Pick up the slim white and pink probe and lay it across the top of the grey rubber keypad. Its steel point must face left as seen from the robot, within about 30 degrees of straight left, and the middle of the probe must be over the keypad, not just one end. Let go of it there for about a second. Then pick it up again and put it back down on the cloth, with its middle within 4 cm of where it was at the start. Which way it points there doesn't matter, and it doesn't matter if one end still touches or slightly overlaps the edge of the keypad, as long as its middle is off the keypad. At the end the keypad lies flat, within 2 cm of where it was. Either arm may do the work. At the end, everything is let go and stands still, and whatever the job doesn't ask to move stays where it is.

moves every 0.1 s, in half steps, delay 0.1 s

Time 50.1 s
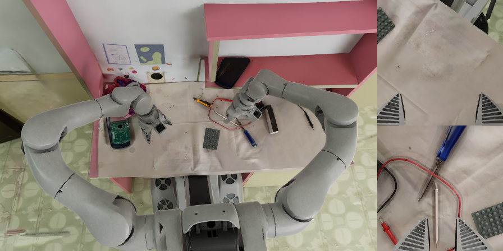C567 R542807391481597512443500418044e610695332 L462791366510599501424508436119e406656314

R499474494
R500476492502502500526
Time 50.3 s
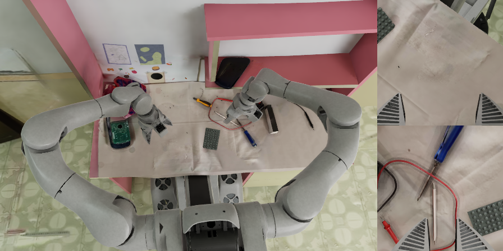C567 R542804390481597513443500418044e610694331 L462791366510599501424508436119e406656314

R499474487502502500526
R500470484500500500513
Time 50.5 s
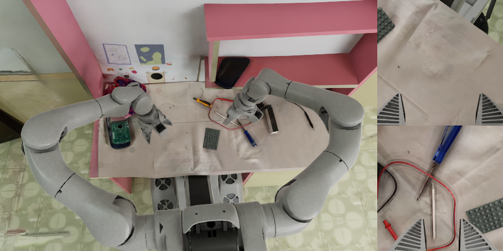C567 R542803389482597513442500418062e611693330 L462791366510599501424508436119e406656314

R500470484
R499468485
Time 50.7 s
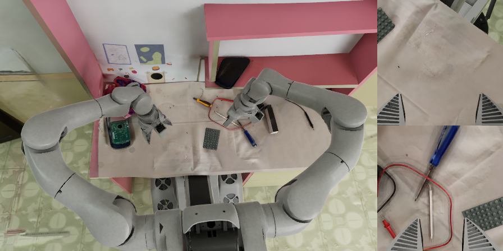C567 R542800387482598513443500418069e612692330 L462791366510599501424508436119e406656314

R500476490e510474492
R500484498e505478495
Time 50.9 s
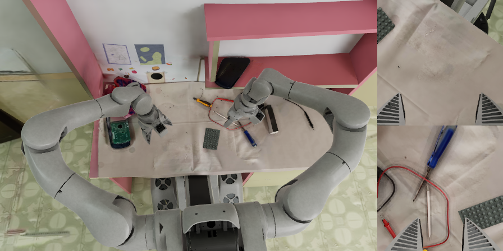C567 R542799385482598512443500418069e613691329 L462791366510599501424508436119e406656314

R497488505
R494492501
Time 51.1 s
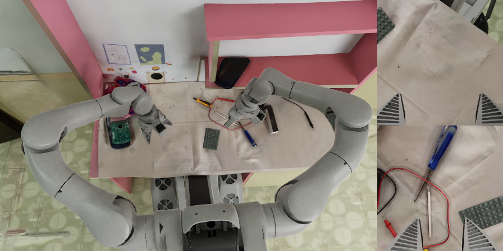C567 R543798385482598513442500418069e614689329 L462791366510599501424508436119e406656314

R494494499
R496496501
